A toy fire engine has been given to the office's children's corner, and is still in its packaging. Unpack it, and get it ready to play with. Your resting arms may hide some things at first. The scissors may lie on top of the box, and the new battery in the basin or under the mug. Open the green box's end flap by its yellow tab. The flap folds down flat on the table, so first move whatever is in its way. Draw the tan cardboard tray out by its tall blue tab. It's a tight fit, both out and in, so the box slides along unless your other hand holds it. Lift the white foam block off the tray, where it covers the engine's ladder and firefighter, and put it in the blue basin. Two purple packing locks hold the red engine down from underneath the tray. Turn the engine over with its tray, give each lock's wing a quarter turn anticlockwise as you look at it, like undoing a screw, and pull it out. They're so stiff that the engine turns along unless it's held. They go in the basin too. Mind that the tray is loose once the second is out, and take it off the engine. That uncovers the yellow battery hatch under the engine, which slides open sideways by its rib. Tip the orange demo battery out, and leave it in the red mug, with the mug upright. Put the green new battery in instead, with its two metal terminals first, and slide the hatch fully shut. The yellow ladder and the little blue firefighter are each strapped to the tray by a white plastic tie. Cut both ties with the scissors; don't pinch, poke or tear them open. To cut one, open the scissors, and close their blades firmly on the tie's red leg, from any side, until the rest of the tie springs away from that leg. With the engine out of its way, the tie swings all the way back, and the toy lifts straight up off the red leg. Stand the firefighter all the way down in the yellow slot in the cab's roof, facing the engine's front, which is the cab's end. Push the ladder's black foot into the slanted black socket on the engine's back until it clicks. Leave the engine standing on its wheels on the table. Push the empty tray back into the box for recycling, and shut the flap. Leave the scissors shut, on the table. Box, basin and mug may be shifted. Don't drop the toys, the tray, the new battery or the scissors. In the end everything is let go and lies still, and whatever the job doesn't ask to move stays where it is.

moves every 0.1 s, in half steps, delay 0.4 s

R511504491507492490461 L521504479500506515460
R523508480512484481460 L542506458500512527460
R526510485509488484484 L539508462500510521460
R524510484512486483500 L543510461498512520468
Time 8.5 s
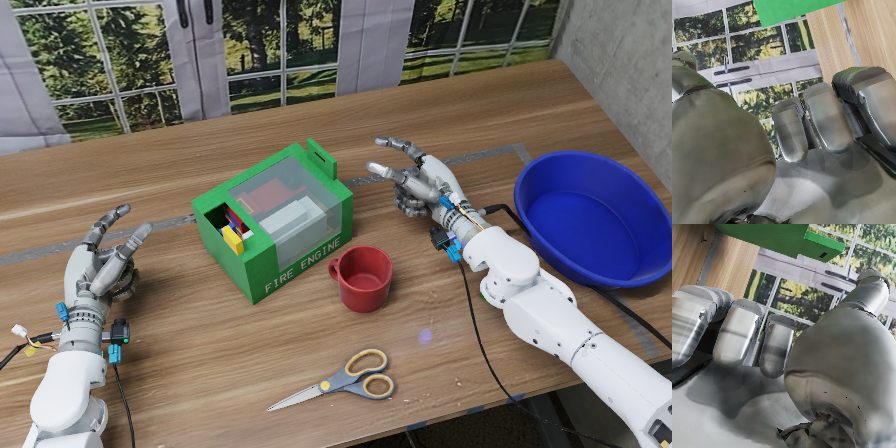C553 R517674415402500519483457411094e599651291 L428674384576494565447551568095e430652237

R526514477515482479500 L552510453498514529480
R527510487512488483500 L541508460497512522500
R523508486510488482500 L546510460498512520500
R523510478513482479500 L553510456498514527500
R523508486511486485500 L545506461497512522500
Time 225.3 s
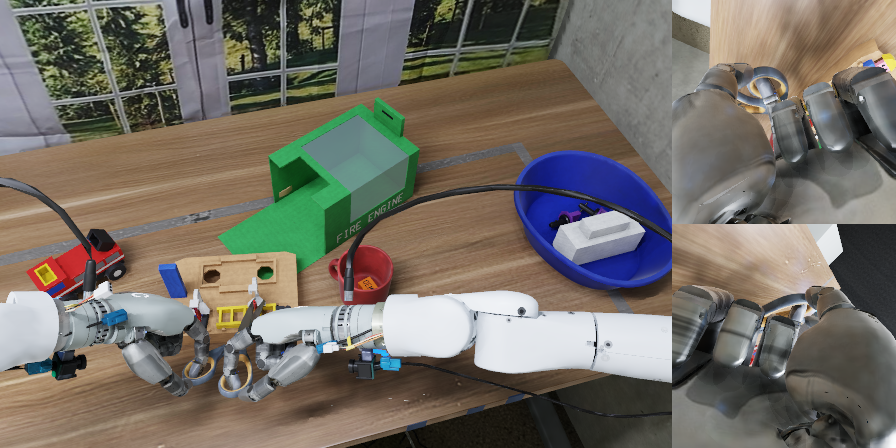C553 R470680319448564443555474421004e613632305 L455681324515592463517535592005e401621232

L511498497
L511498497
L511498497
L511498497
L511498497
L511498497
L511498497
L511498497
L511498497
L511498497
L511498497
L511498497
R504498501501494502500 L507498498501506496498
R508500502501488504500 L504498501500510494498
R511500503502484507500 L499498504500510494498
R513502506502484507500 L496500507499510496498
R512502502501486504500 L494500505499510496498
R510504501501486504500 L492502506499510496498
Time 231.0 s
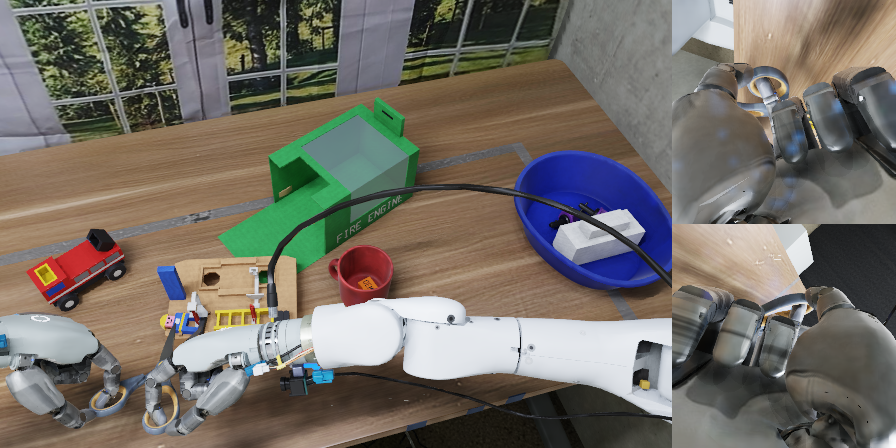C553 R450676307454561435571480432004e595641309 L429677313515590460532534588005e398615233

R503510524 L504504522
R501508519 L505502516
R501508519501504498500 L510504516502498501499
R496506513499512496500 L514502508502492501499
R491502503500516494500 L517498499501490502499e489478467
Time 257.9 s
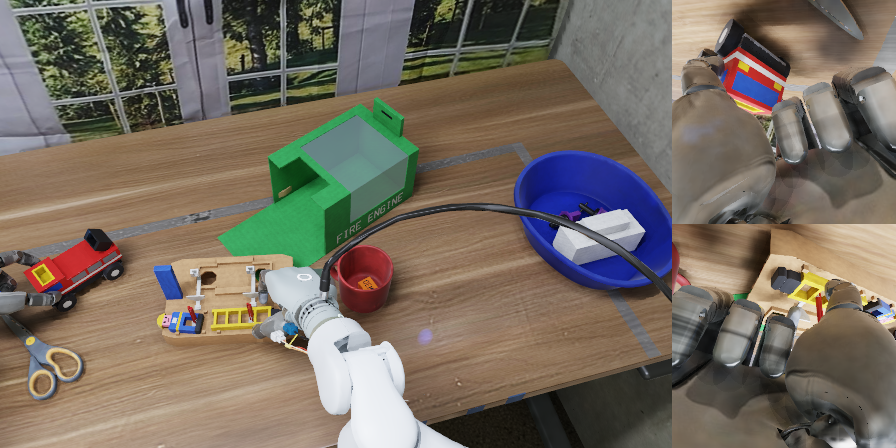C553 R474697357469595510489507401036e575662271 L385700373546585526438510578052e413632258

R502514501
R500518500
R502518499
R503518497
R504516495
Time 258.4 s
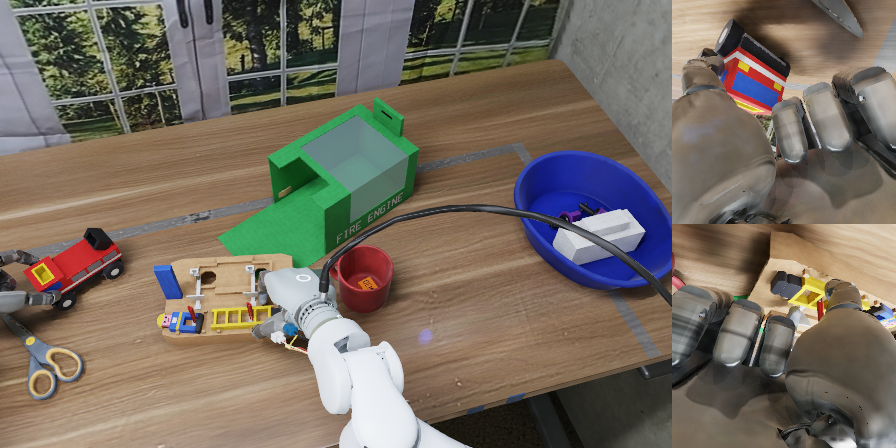C553 R473699358469595510490508401036e575662271 L385699373546585526438510578052e413632257

R504516495
R504516495
R504516495
R504516495
R504516495
R504516495
R504516495
R504516495
R504516495
R504516495
R504516495
R501508496
R500500500
R504500499
R509500499
R509504499
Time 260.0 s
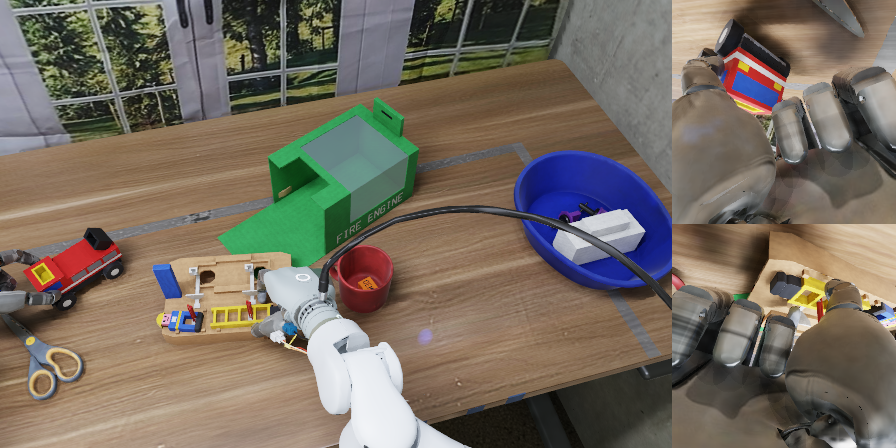C553 R473699359469594511490508401036e575662271 L385699373546585526438510578052e413632257

R506508500
R504512501
R502516501
R502514499
R503512497
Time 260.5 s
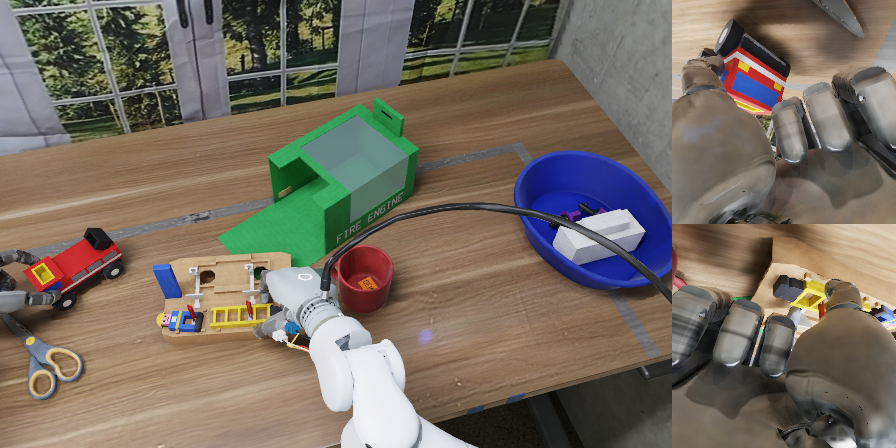C553 R474699358469595510490507401036e575662272 L385699373546585526438510578052e413632257

R501504498
R500504500
hold
R500504500
hold
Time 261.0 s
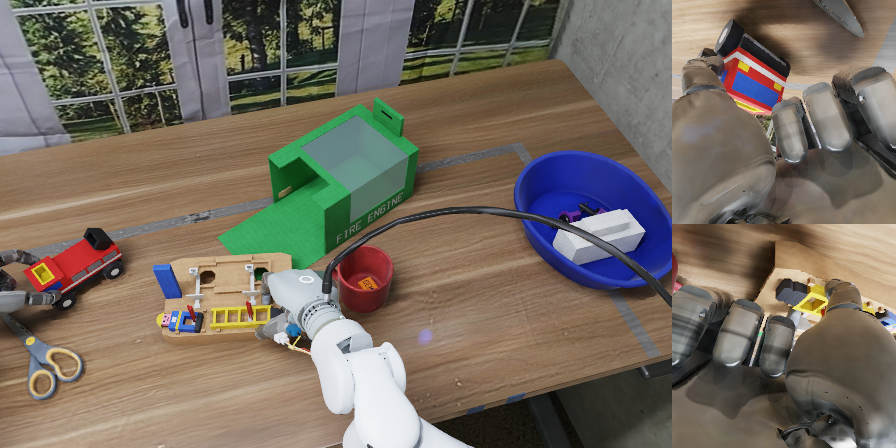C553 R474701358469595510489507401036e575662271 L385699373546585526438510578052e413632257

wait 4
R496500499500490500491
R492500498500480500491
R499500502501486498481
R503500503501496498482
R502502501501500498483
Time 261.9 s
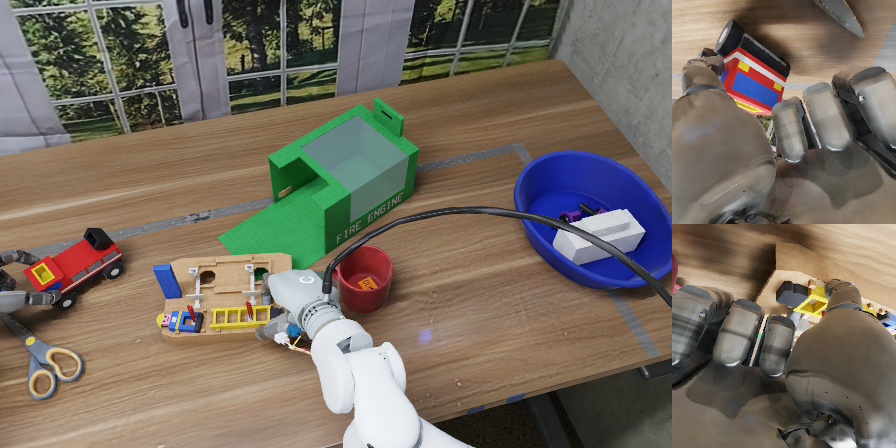C553 R474701358469595509491507401035e576662271 L385699373546585526438510578052e413632257

R502502501501500498491
R502502501500500500491
R502502501500500500491
hold
hold
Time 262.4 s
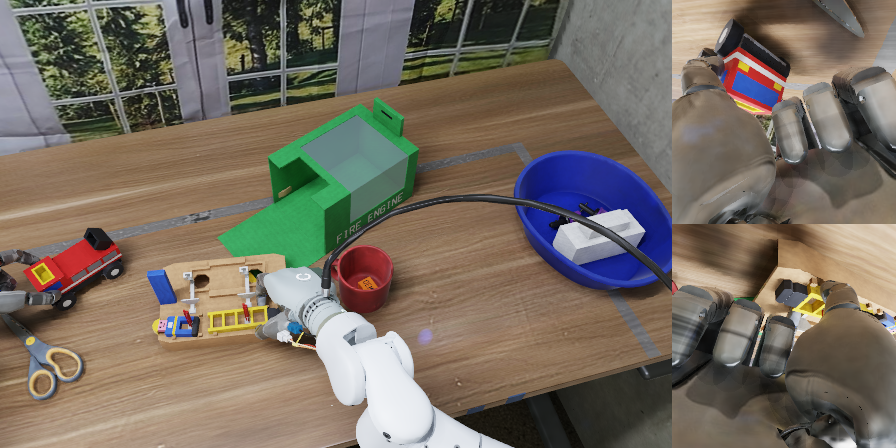C553 R473701358469595507498507400029e579662273 L385699373546585526438510578052e413633257

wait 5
R506492500 L501472496
R510484501 L502446492
R506474502 L516448469501504502490
R501466502 L530470444499506502490
R499464504 L534488431498506501490
R497462503 L534492429498506501490
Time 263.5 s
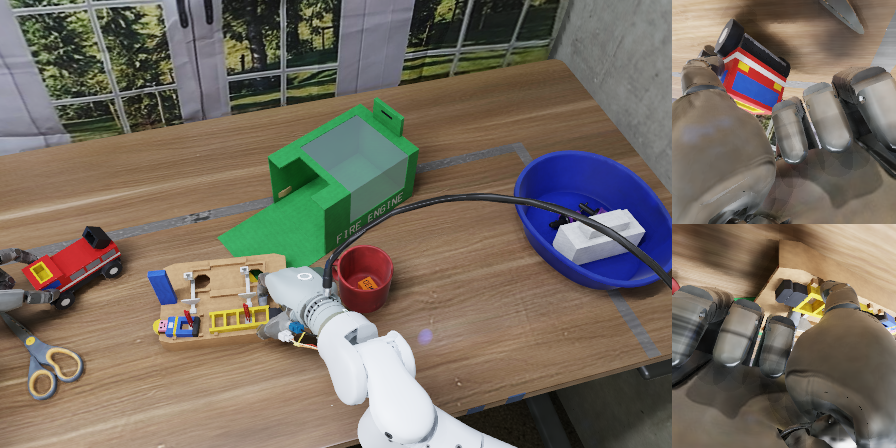C553 R474701358469595507498507400029e579662273 L385696372546585526437510577052e413633253

R498460501 L536488429
R496456501 L536490429498504499490
R496468501 L525496451
R494470500 L523498453500504500490
R496466501 L530494444
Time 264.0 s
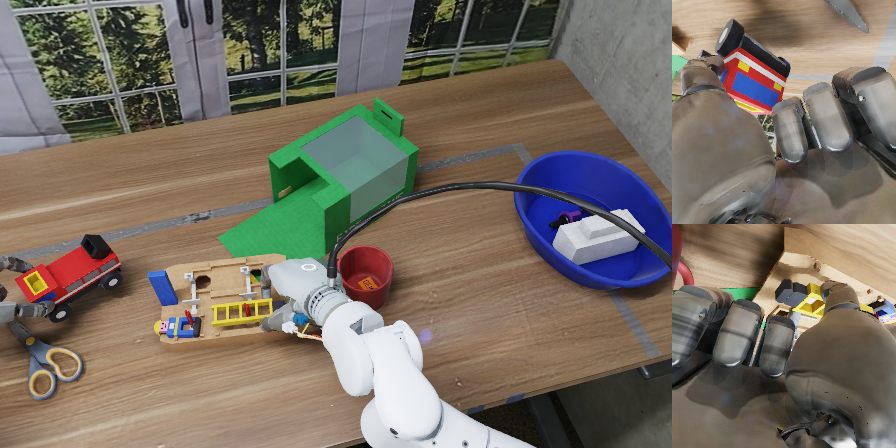C553 R476695358470595507498506400029e580661275 L391688360546585525440509579052e410635232

R495458503 L536494431
R495468503 L525500451
R496484501 L527502452498502499490e499480454
R496492499 L533500445500504500490e504478447
R496494499 L541504433
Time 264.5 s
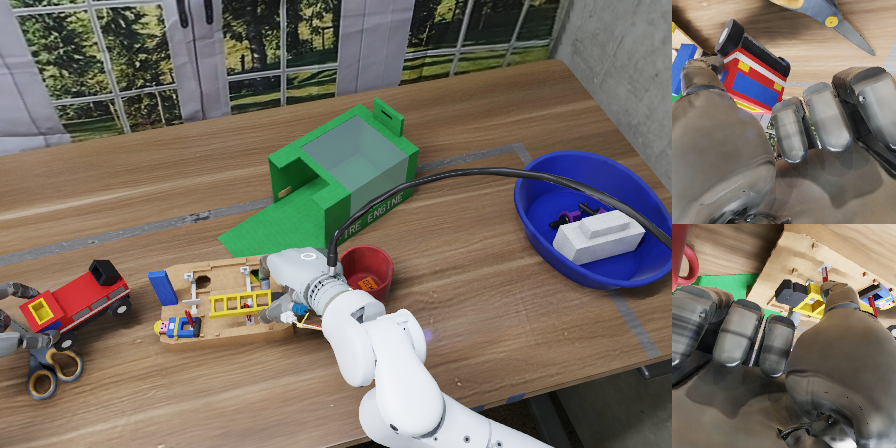C553 R476687358470595507498506400029e580661277 L400685345547585524442509581052e410632215

R496494499 L527508452
R496494499 L527512454499502498490
R496494499 L533514447
R496494501 L544520436
R498494501 L530514457
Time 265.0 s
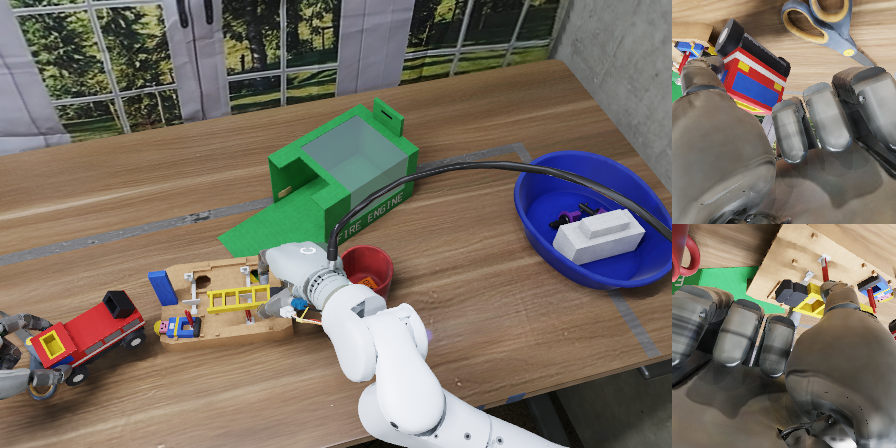C553 R475686358470595507498507400029e580661278 L407685333548585522444510582052e412628201

R498496501 L529518461500504500490
R498496499 L532524455
L539530447
L531526459498502499490
L523522472
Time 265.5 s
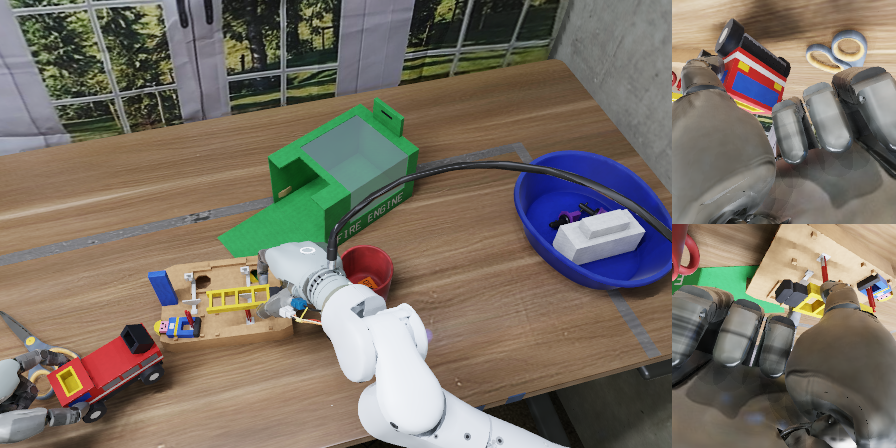C553 R475686358469595507498507400029e580661278 L414688323549585522445510583052e415627192

L517520478
L517522480500502500490
L518522482
L513518485
L507520490
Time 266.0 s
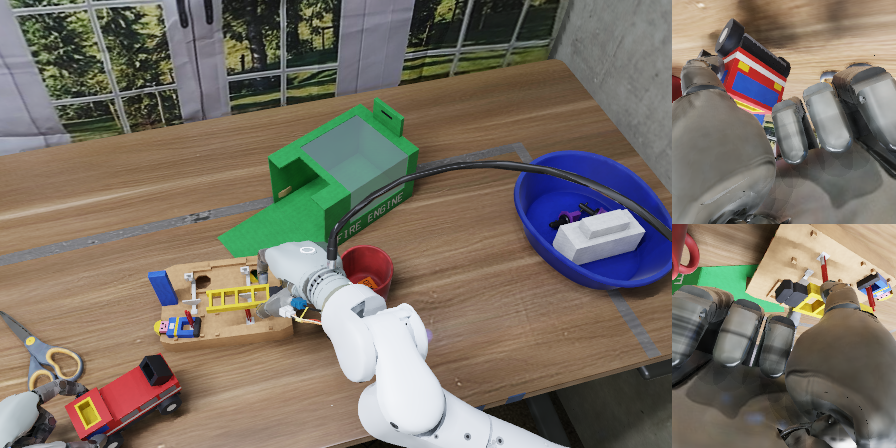C553 R475685358469595507498507400029e580661278 L420693314548585521446509584052e419626186

L504520495
L501520496
L500518500
L500514500
L502508501
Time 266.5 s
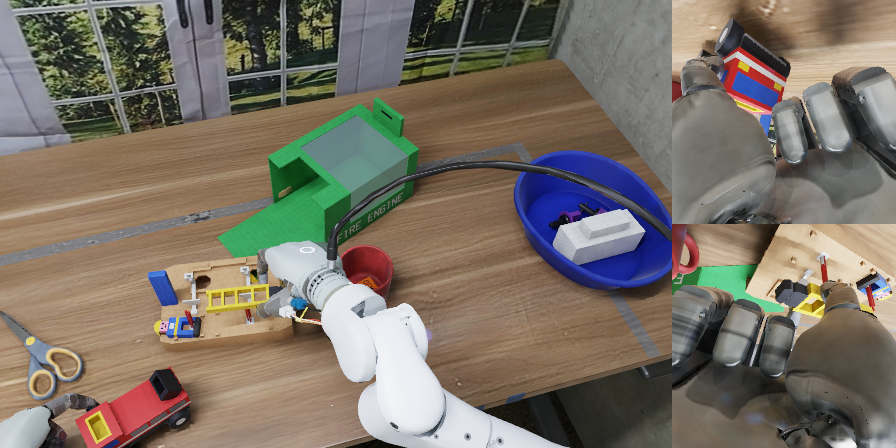C553 R475685358469595507498507400029e580661278 L423697311548585521447509585052e421627185

L502504501
hold
hold
hold
hold
